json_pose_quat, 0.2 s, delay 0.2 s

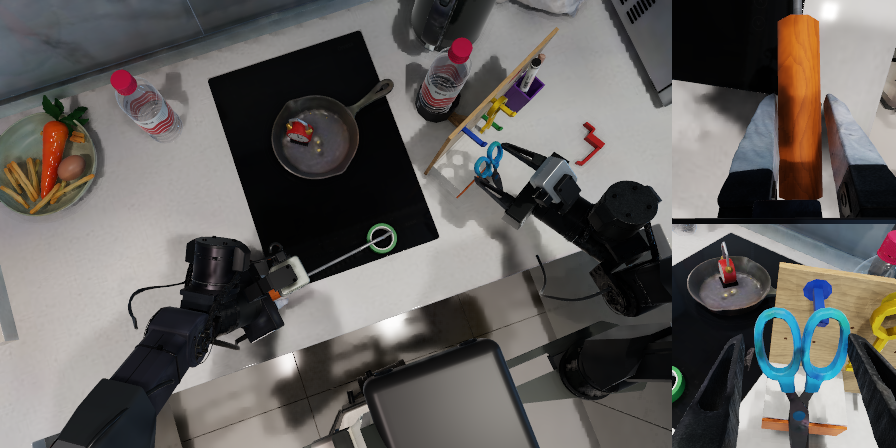R 326 -263 209, 87 42 -25, 46 -88 12, 53. L 283 102 116, 4 -41 -91, -99 -11 1, 22. Camera 230 24 906, 15 -6 -99, -38 -93 0
{"right": {"position": [0.326, -0.263, 0.209], "rotation": [0.101, -0.759, -0.222, -0.604], "gripper": 0.053}, "left": {"position": [0.283, 0.102, 0.116], "rotation": [0.142, 0.728, -0.653, 0.154], "gripper": 0.022}}

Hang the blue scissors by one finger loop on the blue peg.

{"right": {"position": [0.337, -0.258, 0.208], "rotation": [0.104, -0.762, -0.221, -0.600], "gripper": 0.012}, "left": {"position": [0.284, 0.101, 0.105], "rotation": [0.139, 0.730, -0.651, 0.154], "gripper": 0.000}}
